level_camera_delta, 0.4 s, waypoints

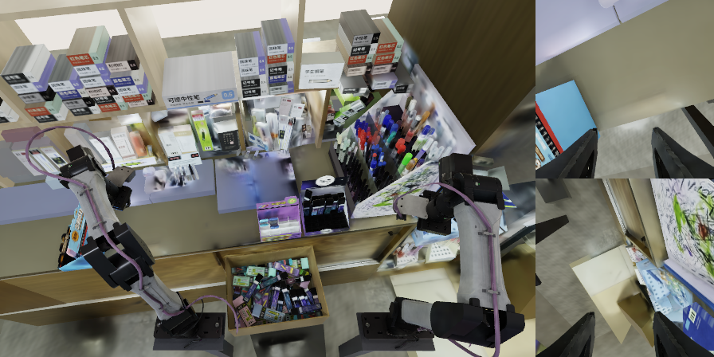R 396 733 353, 4 98 21, 25 -21 95, 40. L -482 788 457, -9 97 22, 96 14 -23, 38. Camera 1016, -2 83 56, 100 3 0

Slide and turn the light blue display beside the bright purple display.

R500500500500500500499 L348508499514459493501
